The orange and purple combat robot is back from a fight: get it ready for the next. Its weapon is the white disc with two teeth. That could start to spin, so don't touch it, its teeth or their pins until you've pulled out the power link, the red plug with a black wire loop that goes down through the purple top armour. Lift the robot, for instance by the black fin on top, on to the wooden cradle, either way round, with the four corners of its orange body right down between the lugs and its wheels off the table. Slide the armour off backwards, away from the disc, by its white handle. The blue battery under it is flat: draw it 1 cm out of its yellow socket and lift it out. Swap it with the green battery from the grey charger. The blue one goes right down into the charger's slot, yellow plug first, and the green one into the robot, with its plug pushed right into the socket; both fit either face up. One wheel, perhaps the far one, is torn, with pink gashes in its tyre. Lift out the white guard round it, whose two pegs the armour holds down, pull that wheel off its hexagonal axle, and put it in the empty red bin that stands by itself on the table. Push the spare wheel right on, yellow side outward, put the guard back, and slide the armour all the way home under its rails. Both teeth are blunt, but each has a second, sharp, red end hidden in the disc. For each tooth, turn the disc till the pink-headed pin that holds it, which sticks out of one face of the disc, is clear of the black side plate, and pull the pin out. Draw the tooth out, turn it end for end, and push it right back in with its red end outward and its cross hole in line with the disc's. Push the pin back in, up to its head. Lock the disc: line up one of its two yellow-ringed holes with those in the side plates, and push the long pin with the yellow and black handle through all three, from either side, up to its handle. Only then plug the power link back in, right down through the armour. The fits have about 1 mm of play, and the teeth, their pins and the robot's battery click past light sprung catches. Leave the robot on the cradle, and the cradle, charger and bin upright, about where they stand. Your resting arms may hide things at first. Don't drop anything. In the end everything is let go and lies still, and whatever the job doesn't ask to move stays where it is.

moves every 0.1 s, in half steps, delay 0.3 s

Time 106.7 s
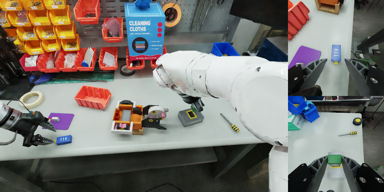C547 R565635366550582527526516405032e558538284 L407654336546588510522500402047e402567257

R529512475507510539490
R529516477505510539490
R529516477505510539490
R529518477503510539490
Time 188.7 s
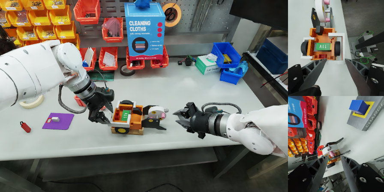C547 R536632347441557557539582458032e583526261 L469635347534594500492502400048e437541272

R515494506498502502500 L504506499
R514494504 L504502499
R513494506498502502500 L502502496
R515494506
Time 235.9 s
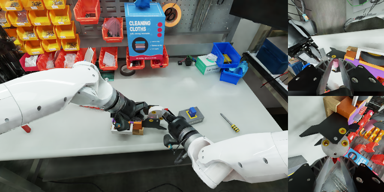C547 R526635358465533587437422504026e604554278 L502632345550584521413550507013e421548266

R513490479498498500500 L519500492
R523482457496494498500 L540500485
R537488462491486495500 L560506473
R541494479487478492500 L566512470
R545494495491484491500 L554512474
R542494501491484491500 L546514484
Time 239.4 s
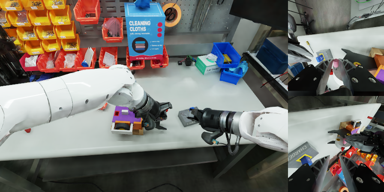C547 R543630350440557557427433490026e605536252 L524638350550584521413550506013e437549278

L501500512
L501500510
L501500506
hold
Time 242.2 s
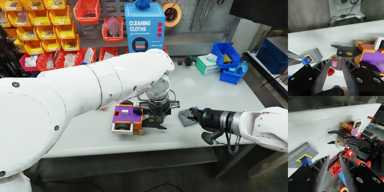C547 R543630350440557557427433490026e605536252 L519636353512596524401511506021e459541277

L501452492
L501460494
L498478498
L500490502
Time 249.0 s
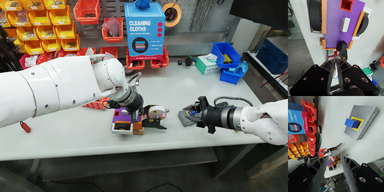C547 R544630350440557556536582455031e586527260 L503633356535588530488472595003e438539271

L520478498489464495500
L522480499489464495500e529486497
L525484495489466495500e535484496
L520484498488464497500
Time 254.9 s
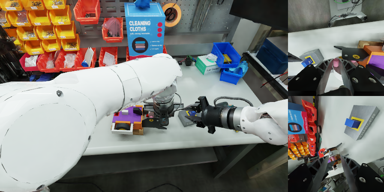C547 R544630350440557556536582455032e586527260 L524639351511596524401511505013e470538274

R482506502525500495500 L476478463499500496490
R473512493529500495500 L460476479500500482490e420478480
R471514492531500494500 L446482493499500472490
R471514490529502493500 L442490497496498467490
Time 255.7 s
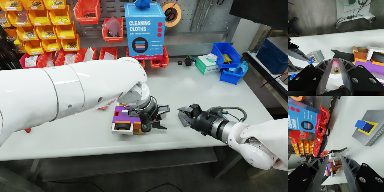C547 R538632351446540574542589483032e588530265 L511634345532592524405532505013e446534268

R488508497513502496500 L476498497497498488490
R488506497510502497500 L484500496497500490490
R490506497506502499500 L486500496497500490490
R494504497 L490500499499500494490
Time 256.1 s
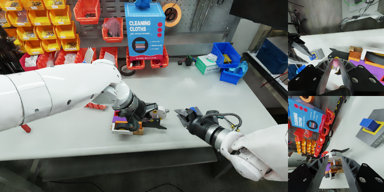C547 R535633351448534578545589492032e587533270 L506633345541588523409542505013e436536266

R496504500504500499500 L490500499499500494490
R496504500508502497500 L490500497499500492490
R492506497508502497500 L486500498499500492490
R492504497 L492500497
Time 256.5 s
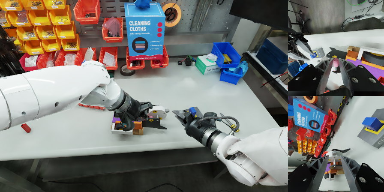C547 R534633351449531580546589495032e587535273 L504633345546586523412546505013e431538266

R496502498
hold
hold
hold
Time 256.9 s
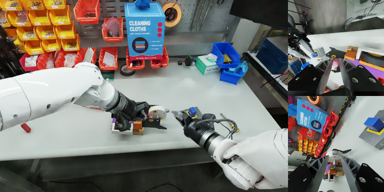C547 R533633350450529581547588498032e587537275 L502633345549584522413549504013e428540265

hold
R492506515
R484510528499500496500
R485506526
R485504520
R488508517
R490506517
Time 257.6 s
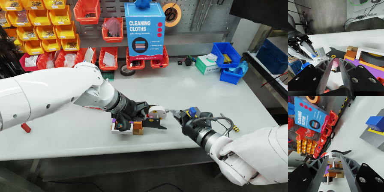C547 R531635354450530581549587498032e586538277 L502633345549584522413549504013e428540265

R492504515
R493504511
R493504509
R493506511
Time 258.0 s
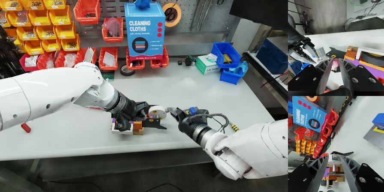C547 R529636357450530581549587498032e585539279 L502633345549584522413549504013e428540265

R493506511
R495504507500500498468
R498500504500500498468
R498500500500500500482
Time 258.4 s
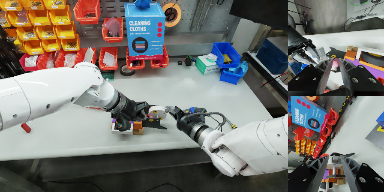C547 R528637359450530581549587498032e584540280 L502633345549584522413550504013e428540265

R498500500500500500490
R500500500500500500490
R500500500500500500490
hold
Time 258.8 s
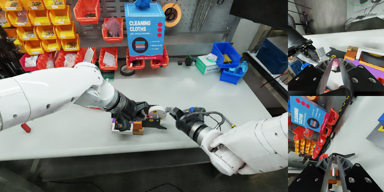C547 R527637360451530582549587498011e584539280 L502633345549584522413550504013e428540265

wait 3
R514492500
R526486499
R524488499
R520490500
R518490500
R520490500
R518492500
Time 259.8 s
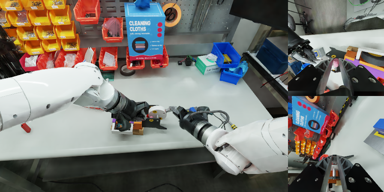C547 R531634359450530581549587498011e585538278 L502633345549584522413550504013e428540265

R512492499
R512492499
R512492499
R514492500
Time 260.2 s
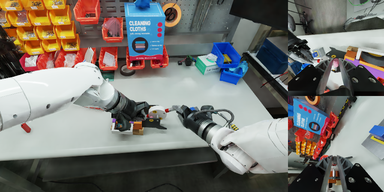C547 R534633359451530581549587497011e586536276 L502633345549584522413550504013e428540265

R508494499
hold
hold
hold
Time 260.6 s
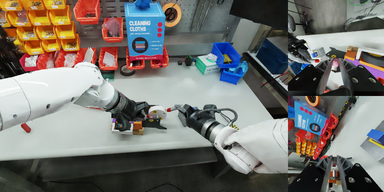C547 R536632359451530582549587497011e586535274 L502633345549584522413550504013e428540265

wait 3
R517508496489500509490
R533514492476500517490
R551514494470504518490
R553512492470504518490
R555514493468506518490
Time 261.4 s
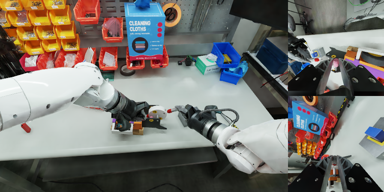C547 R539633357448534578543590489011e588535272 L502633345549584522413550504013e428540265

R557516493468506516490e501494490
R555512495468508516490e497494494
R555516493466508514490
R553514492466508514490
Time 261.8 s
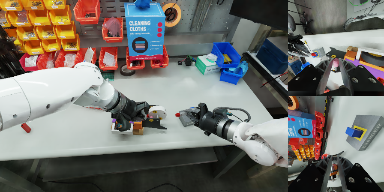C547 R548636354443544570529590466011e591534268 L502633345549584522413550504013e428540265

R555514495466510514490
R555514495468510512490
R554518490466510512490
R554520490464512512490
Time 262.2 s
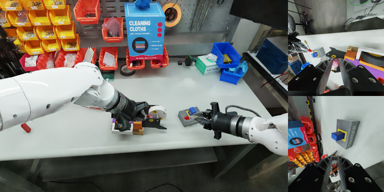C547 R558639352441554560516580443011e591534268 L502633345549584522413550504013e428540265

R554518490465512510490
R552520490465512508490e508516515
R554522490465512506490e517520512
R547516492467512510490
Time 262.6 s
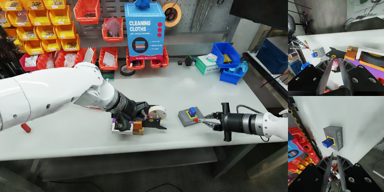C547 R567642349439562549503564423011e590536272 L502633345549584522413550504013e428540265

R549520492465512506490
R550522490463514506490
R547522492465514506490e562532483
R543524491465516504490e571538479
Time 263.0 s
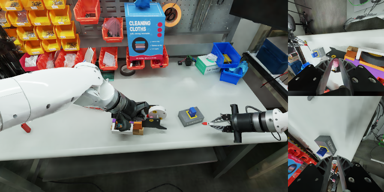C547 R577647346439570537492541409011e593540275 L502633345549584522413550504013e428540265

R535518496467516506490
R529526497467514504490
R527536497471514503490
R516524500482510502490
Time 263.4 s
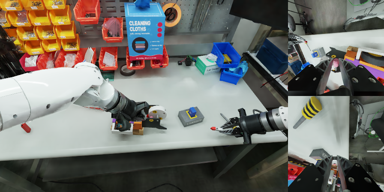C547 R586652344440577523481515403011e600546275 L502633345549584522413550504013e428540265

R506522501492504501490
R500522502
R500524502
R500518502
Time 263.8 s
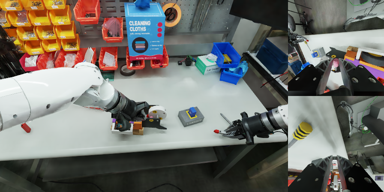C547 R590658343441579516474500403011e603552278 L502633345549584522413550504013e428540265

R500516500
R500510500498500500490
R500512500
R500512502
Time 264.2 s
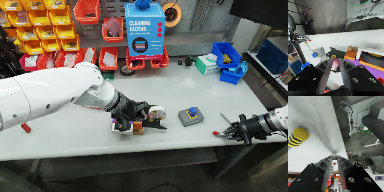C547 R590661343441579516474500403011e603555280 L502633345549584522413550504013e428540265

R500514502
R500508502
hold
hold
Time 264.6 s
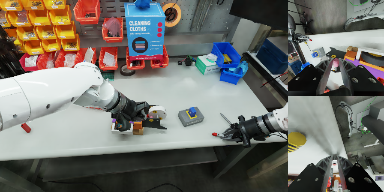C547 R590664343441579515474499404011e603556280 L502633345549584522413550504013e428540265

hold
R500502500500500500518
R500500500500500500518
R500500500500500500514
hold
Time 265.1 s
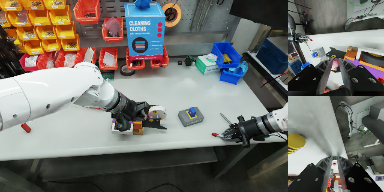C547 R590664343441579516474499404014e603557281 L502633345549584522413550504013e428540265

hold
hold
hold
R498498502498500486500
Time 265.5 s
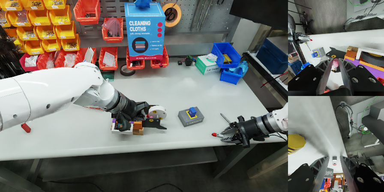C547 R590664343441579516474499404028e601555281 L502633345549584522413550504013e428540265

R494494501493500473500
R490492501490500467500
R492494499490500465500
R492496499490498465500
R492498499490498465500
R490500499490498465500
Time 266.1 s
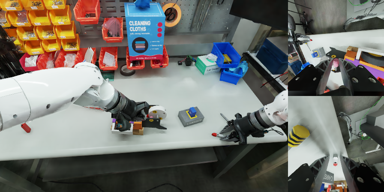C547 R589664344457589512473500404028e593548283 L502633345549584522413550504013e428540265

R488498501490498465500
R490498501490498465500
R490500501490498465500
R488502501490500465500
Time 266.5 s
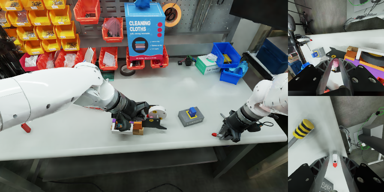C547 R588663344484599504473500404028e575542286 L502633345549584522413550504013e428540265

R488500501490498465500
R488500501490498465500
R490500503490498465500
R488502503490498465500e438528511
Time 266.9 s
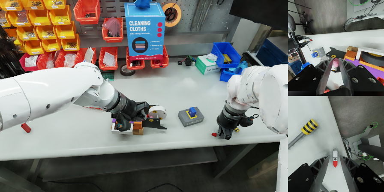C547 R587663344510599497473500404028e559542288 L502633345549584522413550504013e428540265

R490502503490498465500e444532511
R488504503490498467500
R488506503490498467500
R490506503493498475500
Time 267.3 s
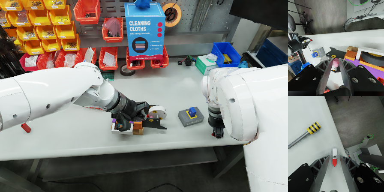C547 R585663344535593490473500404028e545547290 L502633345549584522413550504013e428540265

R493504505496498483500e491522509
R502500502499500492500e505508507
R496504500
hold
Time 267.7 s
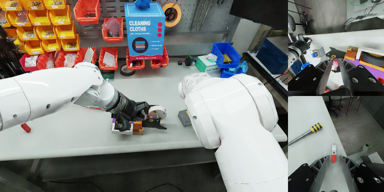C547 R584664345553584486474500403028e537554292 L502633345549584522413550504013e428540265

hold
hold
R500500500500500498472
R500500500500500500472
R500500500500500500485
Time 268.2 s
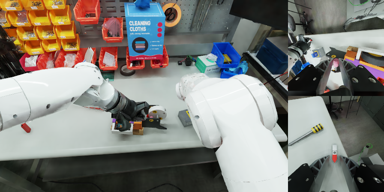C547 R584664345552584486474500403028e538554293 L502633345549584522413550504013e428540265

R500500500500500500490
R500500500500500500490
R500500500500500500490
R500476500504504500490
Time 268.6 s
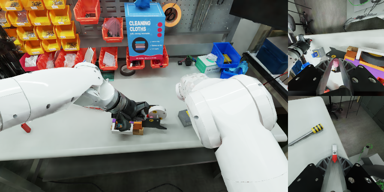C547 R584664345553584486474500403011e537553292 L502633345549584522413550504013e428540265

R498454500508506501490
R495452505522512505490
R494468503531516508490e531436463
R490476499531518510490e543436463
R482480498531518514490
R482480502531520514490
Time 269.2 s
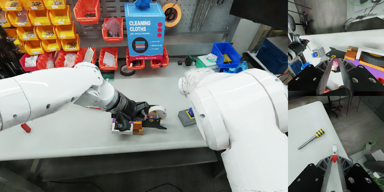C547 R583657346550586493468511406011e538547288 L502633345549584522413550504013e428540265

R484480502531520514490
R484480502529520514490
R484480502528520516490
R481480504528520518490e533466462
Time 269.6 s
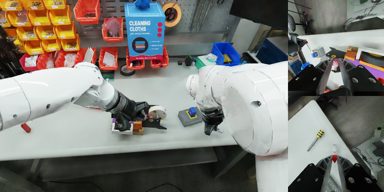C547 R580652347541591509452530418011e545535280 L502633345549584522413550504013e428540265

R482482502528520518490e533468462
R479482504526520519490
R479482504526520521490
R481482506526520521490
